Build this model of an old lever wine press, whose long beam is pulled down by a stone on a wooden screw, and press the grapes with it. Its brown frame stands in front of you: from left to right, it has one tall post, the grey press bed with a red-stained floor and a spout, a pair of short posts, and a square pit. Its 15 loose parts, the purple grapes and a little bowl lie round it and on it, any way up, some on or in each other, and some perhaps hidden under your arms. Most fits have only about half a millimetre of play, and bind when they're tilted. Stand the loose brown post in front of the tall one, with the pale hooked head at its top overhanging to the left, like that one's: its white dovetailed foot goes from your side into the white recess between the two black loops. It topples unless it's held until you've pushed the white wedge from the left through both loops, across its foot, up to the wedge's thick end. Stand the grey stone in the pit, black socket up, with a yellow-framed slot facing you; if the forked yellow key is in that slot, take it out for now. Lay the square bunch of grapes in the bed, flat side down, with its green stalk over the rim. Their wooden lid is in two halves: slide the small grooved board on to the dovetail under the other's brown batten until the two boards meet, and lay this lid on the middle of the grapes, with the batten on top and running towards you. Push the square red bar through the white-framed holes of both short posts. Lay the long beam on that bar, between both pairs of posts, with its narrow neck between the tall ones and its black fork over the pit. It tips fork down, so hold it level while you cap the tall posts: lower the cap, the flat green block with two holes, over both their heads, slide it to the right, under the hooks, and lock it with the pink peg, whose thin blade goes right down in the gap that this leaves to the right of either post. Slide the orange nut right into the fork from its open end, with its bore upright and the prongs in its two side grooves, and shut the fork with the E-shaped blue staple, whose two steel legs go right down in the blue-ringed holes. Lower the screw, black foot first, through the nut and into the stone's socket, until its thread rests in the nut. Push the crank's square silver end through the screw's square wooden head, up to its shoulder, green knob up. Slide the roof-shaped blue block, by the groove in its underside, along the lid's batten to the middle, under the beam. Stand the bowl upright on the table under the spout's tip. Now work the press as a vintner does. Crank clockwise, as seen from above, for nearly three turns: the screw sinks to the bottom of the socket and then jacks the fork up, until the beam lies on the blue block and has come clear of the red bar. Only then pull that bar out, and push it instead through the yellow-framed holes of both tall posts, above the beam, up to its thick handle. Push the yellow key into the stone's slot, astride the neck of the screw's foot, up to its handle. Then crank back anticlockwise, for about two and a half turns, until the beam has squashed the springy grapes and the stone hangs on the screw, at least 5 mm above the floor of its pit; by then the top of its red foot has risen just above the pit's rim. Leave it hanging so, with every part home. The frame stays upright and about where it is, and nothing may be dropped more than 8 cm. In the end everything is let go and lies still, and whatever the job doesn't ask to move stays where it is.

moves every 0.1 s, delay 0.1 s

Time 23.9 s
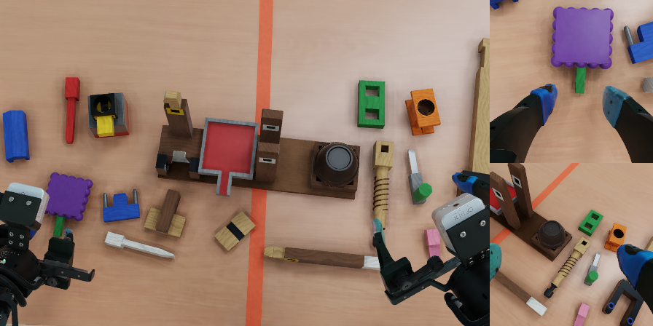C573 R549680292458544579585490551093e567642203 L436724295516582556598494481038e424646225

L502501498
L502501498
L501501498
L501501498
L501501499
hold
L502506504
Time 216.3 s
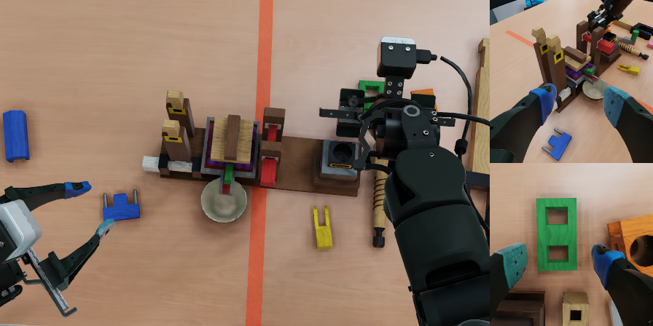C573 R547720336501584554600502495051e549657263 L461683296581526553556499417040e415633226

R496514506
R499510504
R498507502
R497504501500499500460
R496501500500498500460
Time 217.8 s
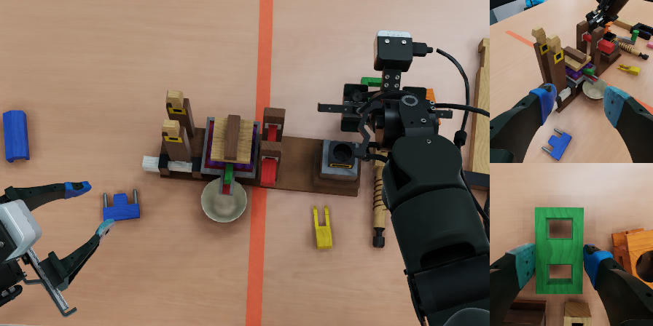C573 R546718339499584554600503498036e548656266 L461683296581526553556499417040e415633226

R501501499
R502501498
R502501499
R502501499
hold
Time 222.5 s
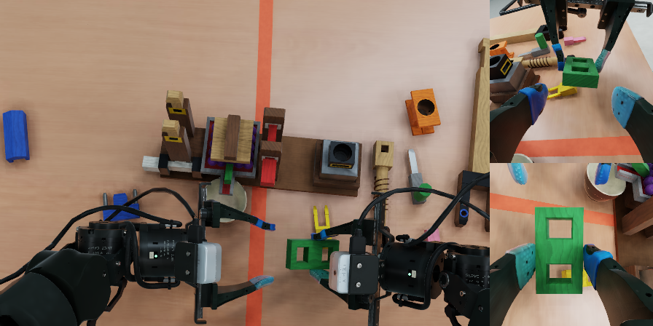C573 R525713285419556519502471596036e578649239 L511711288598521498494521402054e443660252

L502503500
L500502499
L498502499
L498502499
L498502499
L499502499
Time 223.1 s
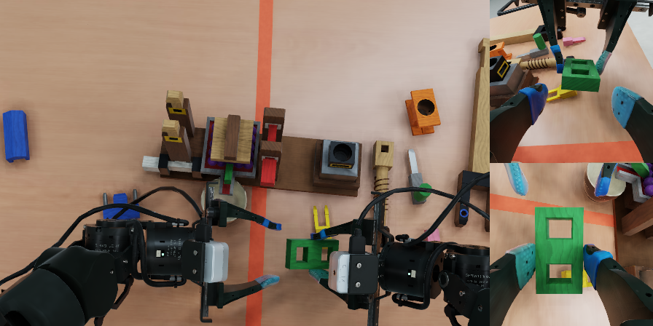C573 R525713286419556519502471596036e578649239 L512712288598521497493522403054e445661253

hold
hold
hold
hold
L505502500
L510503501
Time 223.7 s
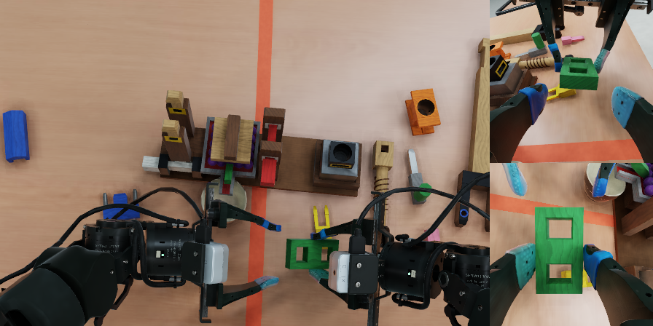C573 R525713286419556519502470596036e578649239 L512712288598522497492522403054e445661253

L512502501
L508501501
L506503500501500502500
L507504500
L508502500
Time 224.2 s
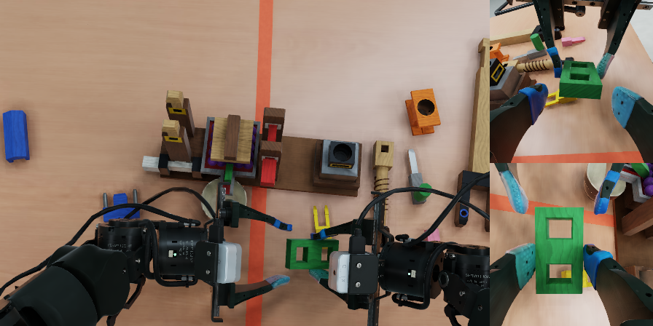C573 R525713285419556519502471596036e578649239 L516713288597522497492523403054e448662254

L507501500
L505502501
L505503500
L504502500500500501460
L501502500500500501460
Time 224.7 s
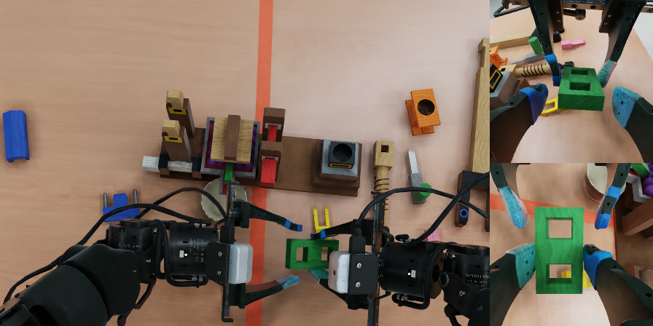C573 R525713285419556519502471596036e578649239 L519714288598522497492523403048e450662254

L500501500500500500460
L501500500500500500466
L500501500500500501466
L500501500500500500466
hold
hold
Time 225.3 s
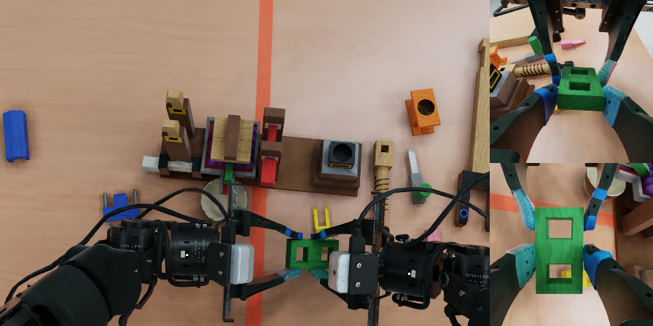C573 R525713285419556519502471596036e578649239 L519714288598522497492523403036e450662254

hold
hold
R500500500500500500517
R500500500500500500517
R500500500500500500514
hold
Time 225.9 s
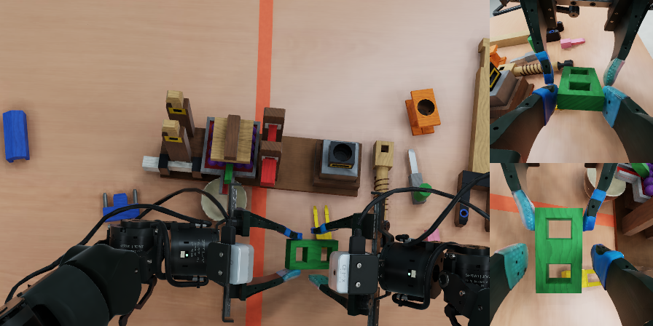C573 R525713285419556519502471596051e578649239 L519714288597522497492523403036e450662255

hold
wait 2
R505496499
R510492497
R516489496
R519488494
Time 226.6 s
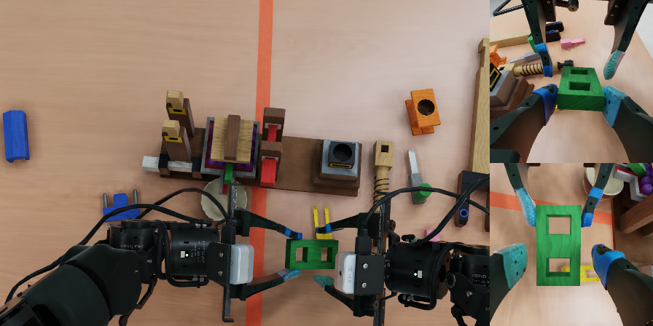C573 R528711285419556518501471596051e580647238 L519714288597522497492523403036e450662255

R512492497
R505497498
hold
hold
hold
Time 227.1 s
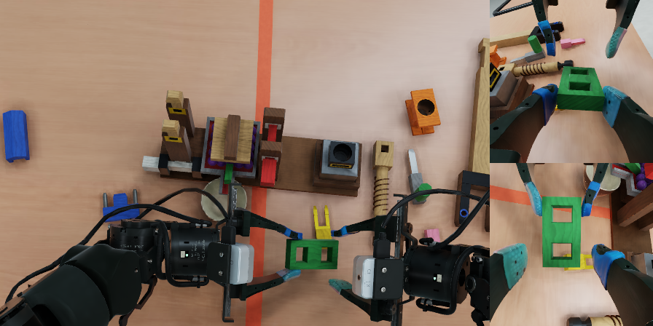C573 R530709284419556518501471596051e582644237 L519714288597522497492523403036e449662254

hold
hold
R504499500 L487492501498495500490
R505497500 L474485503496491500490
R505496500501501500500 L469484501496491500490
R508498503498506500500 L470485501496491500490
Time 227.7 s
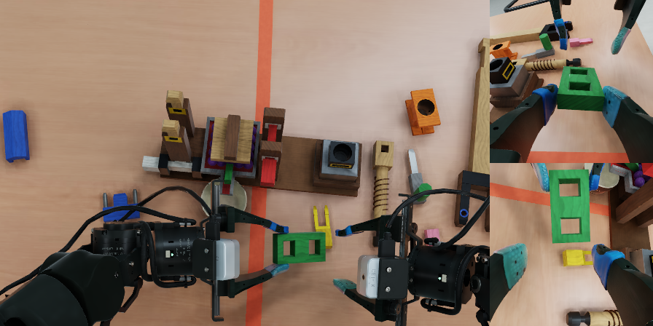C573 R532708284420556519502471596051e583643236 L510710290597523505500520402036e442660249

R512500506496510499500 L470481502496490499490
R514501508495511497500 L470482501496490499490
R514502507495511497500 L468482501496490499490
R513501509495512498500 L469481502496490499490
R513502508495512498500 L469483502496490500490
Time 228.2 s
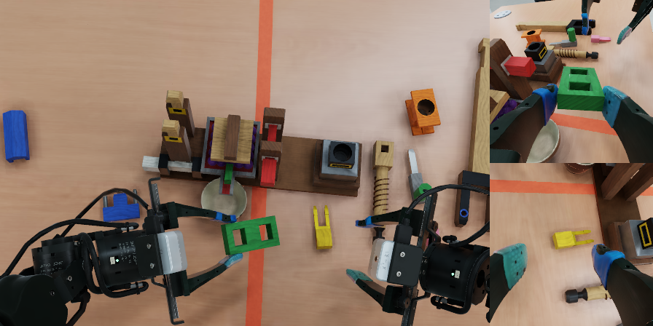C573 R538708287426560530521478595051e584642234 L496701292595522521519513403036e430654240

R512502508495511498500 L469482502496490500490
R513502508495512498500 L468482501496490500490
R513501509496511498500 L469482501496491500490e478475492
R513501509496511498500 L470483501496491500490e479473494
R513502510495512497500 L469483501496491500490
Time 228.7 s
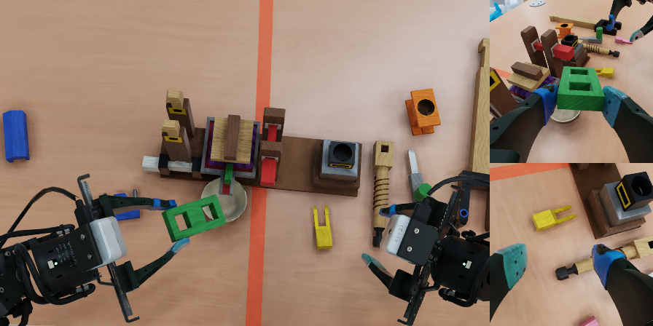C573 R543708291434564538538485591051e584641233 L481693294591522535535506406036e421645234

R513502509495512497500 L471484500495491500490
R512501509496512498500e503497502 L469483502496491501490
R512501509496512498500e502497502 L469482502496491501490
R512502508495511497500 L470483502496491500490
R513501512495513498500 L484490500498495500490
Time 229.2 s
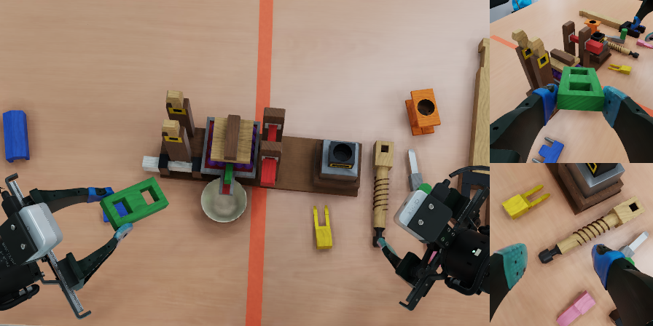C573 R550709294446571545558493581051e585640232 L463684296583526550552499415036e413631232

R516501515494516498500 L496497498
R517500517494518498500 L501499499
R518499519495518497500
R519500518495518497500
R520501517494519497500
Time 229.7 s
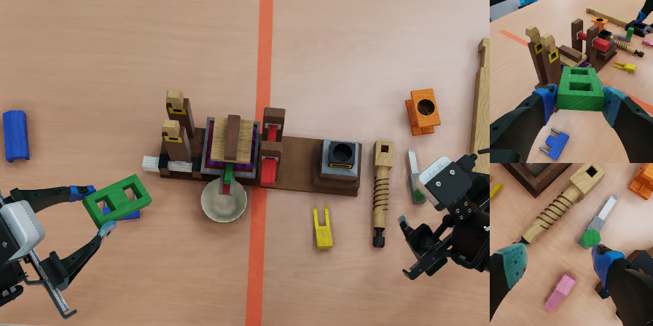C573 R559710300464579549579498561051e583642233 L462684296582527551553499415036e411628232

R520501517494519497500
R519501517494519497500
R519501516494518498500
R519501516494518498500
R520500516494519497500
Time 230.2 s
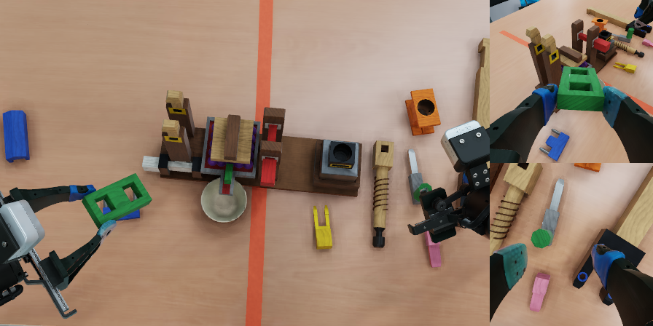C573 R567711306481586548593500536051e581646237 L462684296582527551553499415036e411628232

R518500517493519498500
R518501517493519498500
R519501517494519497500
R517503515494518497500
R515504513494516498500
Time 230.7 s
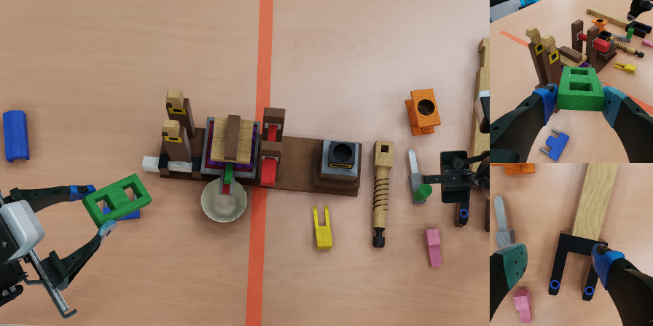C573 R576712313500592539600498504051e577649245 L462684296582527551553499415036e411628232

R510503510496511498500
R507505507497506499500
R503508505498504499500
R503508504499503499500
R501508504499502500500
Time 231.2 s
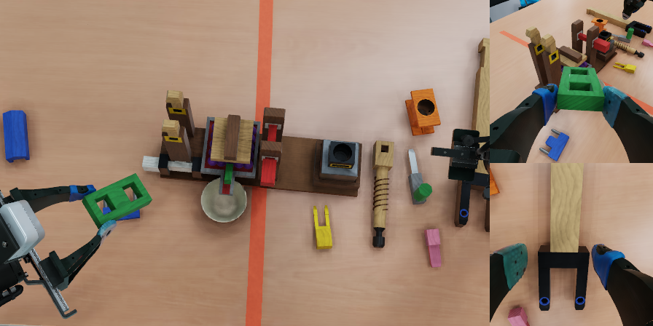C573 R580714317507594533599496489051e573651252 L462684296582527551553499415036e411628232

R503507505
R502506505499502499500
R501506505
R500504504
R500502502
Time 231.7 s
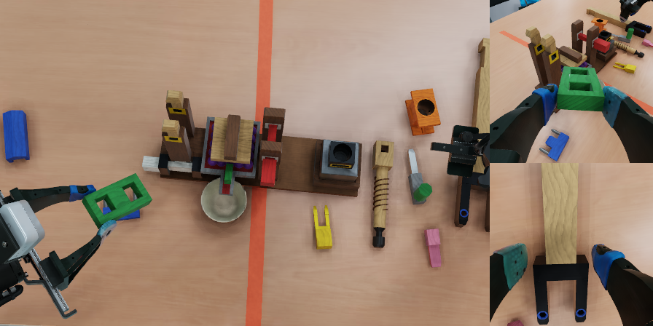C573 R581717318509595531599495485051e571651256 L462684296582527551553499415036e411628232

hold
R498500502
R498500502
hold
hold
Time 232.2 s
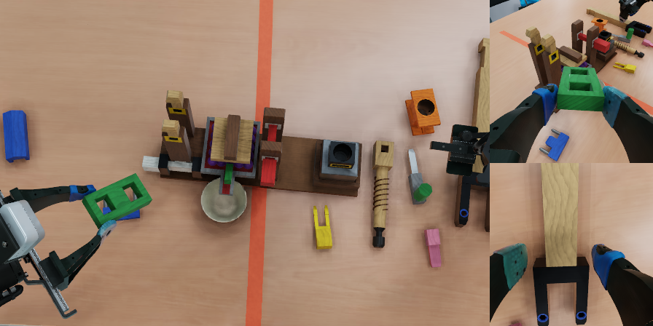C573 R581718319509595531599495485051e570651257 L462684296582527551553499415036e411628232

hold
R501507503
R502514505
R502516503
R503514502
R503510501
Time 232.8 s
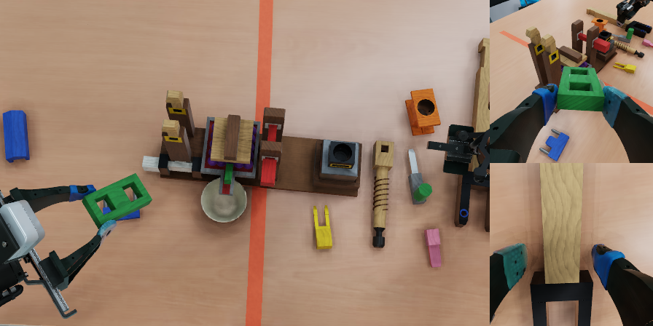C573 R582723320509594532599495486051e567651261 L462684296582527551553499415036e411628232

R502506501
R501503501499501499460
R500501500500501500460
R500500500500500500462
R501500499500500500471
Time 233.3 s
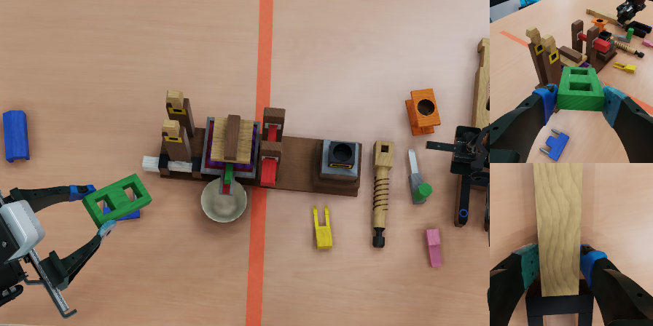C573 R582725321510595531599495485029e565651263 L462684296582527551553499415036e411628232

R502501499500501500471
R502501499500501500471
R501496499
R502491498
R502485498
R502479501
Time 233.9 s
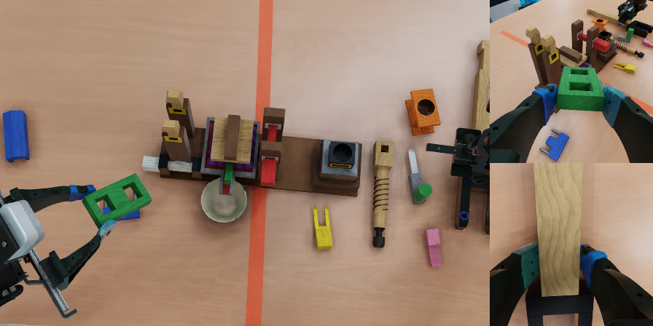C573 R582723319510595530599495486029e567651262 L462684296582527551553499415036e411628232

R501485503
R501493503
R501498501
R502498501
R502498501
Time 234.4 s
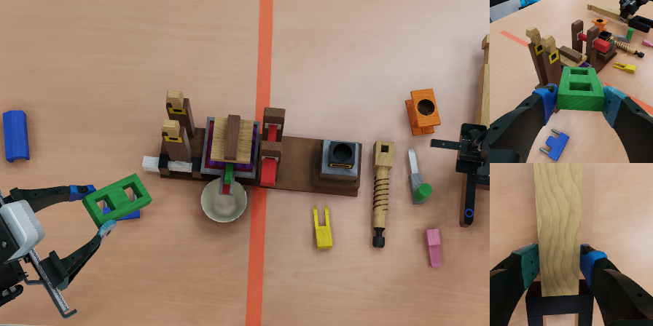C573 R582719320509595531599495486029e569651259 L462684296582527551553499415036e411628232

R502498501
R501498501
hold
hold
hold
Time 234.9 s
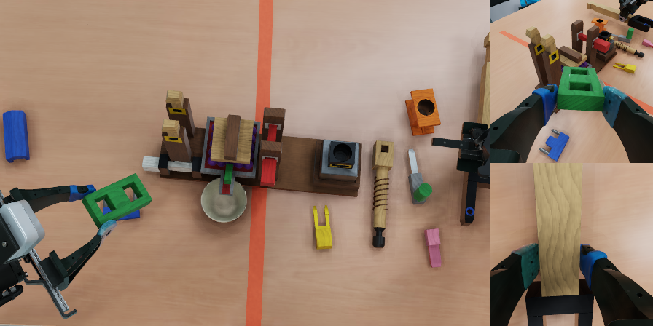C573 R582719320510595531599495485029e570651259 L462684296582527551553499415036e411628232

hold
R492489500499492500490
R482478500499484500490
R477472501501480500490
R474473500501479500490
R475473499501479500490
R476472501501479500490
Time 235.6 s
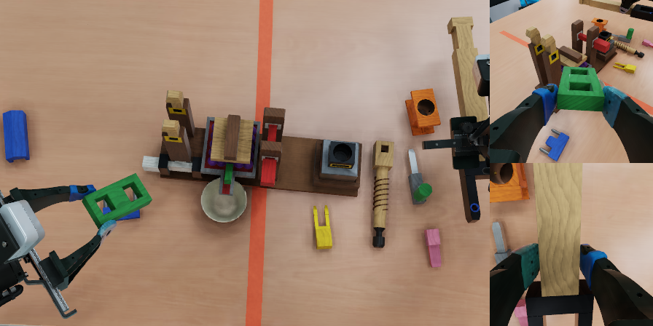C573 R575707320502595532599495511029e575648255 L462684296582527551553499415036e411628232

R477472501501480500490
R477473500500480500490
R476472500501480500490
R476472501501480499490
R475473501501479499490
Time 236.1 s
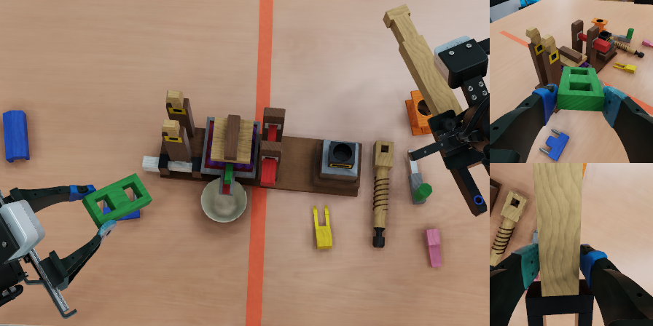C573 R563693320490595530589495546029e579645254 L462684296582527551553499415036e411628232

R474473501501479500490
R473475500501480500490
R471476500501480500490
R469479500501480500490
R467480501501480501490
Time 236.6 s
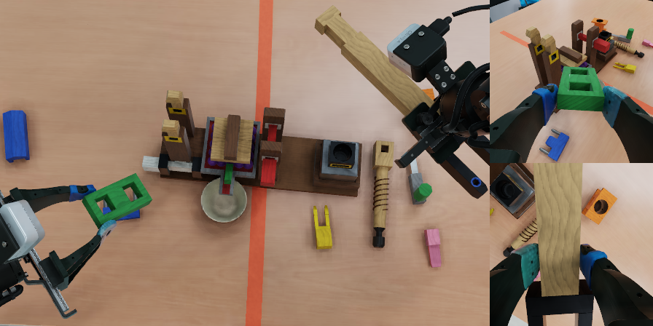C573 R552682320482595526571494570029e579642258 L462684296582527551553499415036e411628232

R466483500501480501490e498489518
R465485500501480500490e498487520
R466490499501480499490
R466494500501480499490
R463498498500480500490
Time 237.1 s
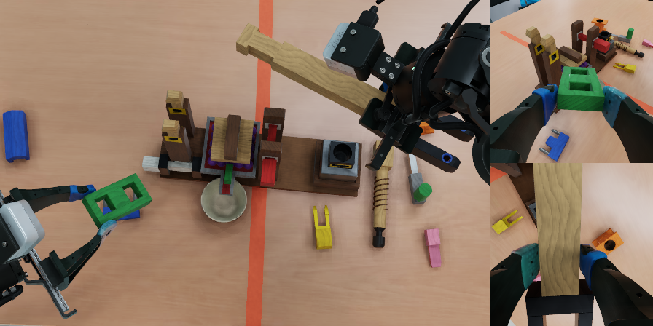C573 R535676320474595518541494591029e577638267 L462684296582527551553499415036e411628232

R466500499500482500490e489491520
R478500500500488500490e496487516
R484500501500490499490
R484501501500490499490
R481501500500490500490
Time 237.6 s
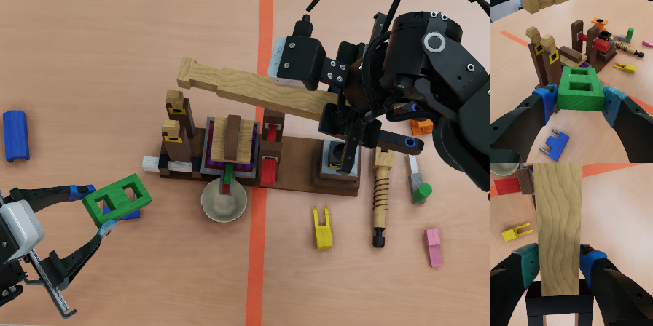C573 R523676320471595511520495598029e573636273 L462684296582527551553499415036e411628232

R485501500501492500490e496489511
R489501500501494500490e500485510
R495502501500496500490
R496504502500498500490
R495506501500498500490
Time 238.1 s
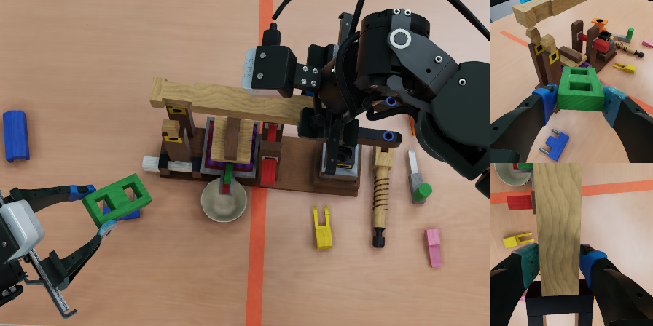C573 R519677320470595509511495599029e571633277 L462684296582527551553499415036e411628232

R492506499500496500490
R493507498500496500490
R495505499
R497503499e500496503
R497501499e500496502
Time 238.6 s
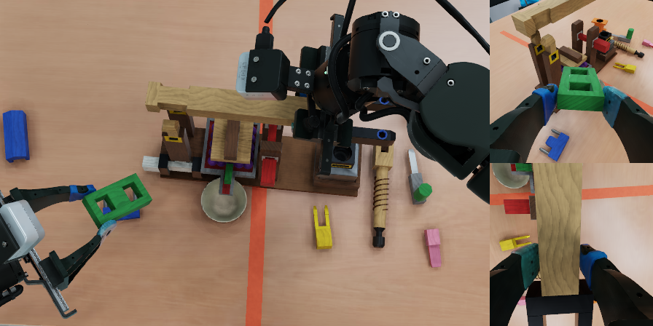C573 R517679320469595508508494600029e570634277 L462684296582527551553499415036e411628232

hold
hold
hold
hold
hold
hold
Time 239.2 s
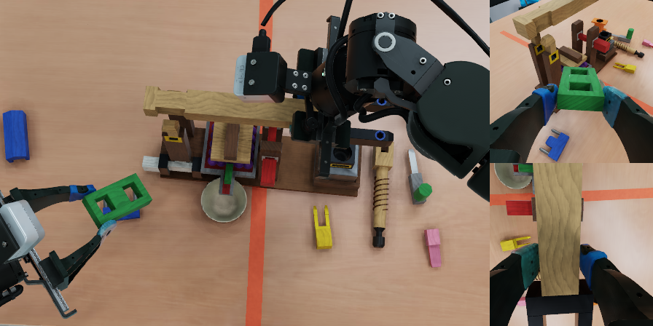C573 R517679320469595508507494600029e570633278 L462684296582527551553499415036e411628232

hold
R500506499
R500512499
R499516498
R499517496498500501490
R499516496
R500515495
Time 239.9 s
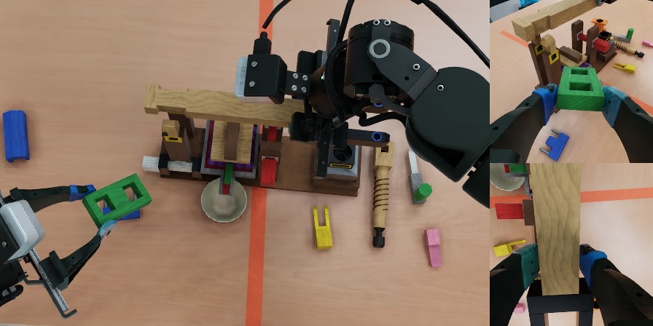C573 R517684321468594510509493599029e569635277 L462684296582527551553499415036e411628232

R500513494
R500509495
R499508496
R498508498
R498509497
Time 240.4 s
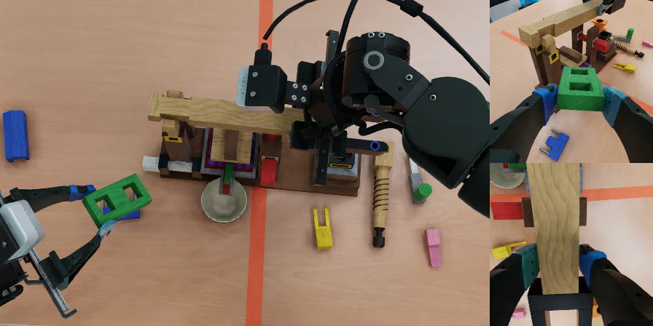C573 R517688320469595509509493599028e568637276 L462684296582527551553499415036e411628232

R499509497
R499506497
R499503497
R498502497
R498502497
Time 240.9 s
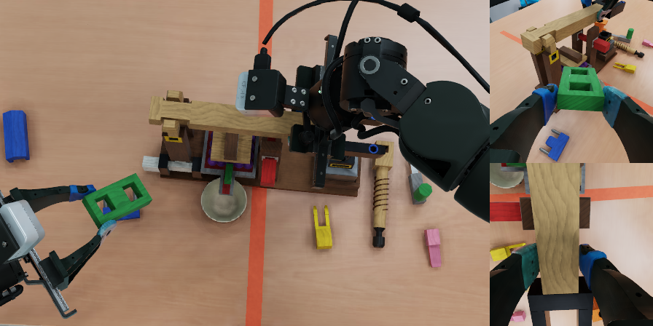C573 R517690320469595508509494599028e567637277 L462684296582527551553499415036e411628232

R499502497
R499502497
R499501498
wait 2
R499499499497501499490
R499497500494502498490
R499495501496501497490
R500493503498501496490
R501494502499501495490
R500495503500500495490
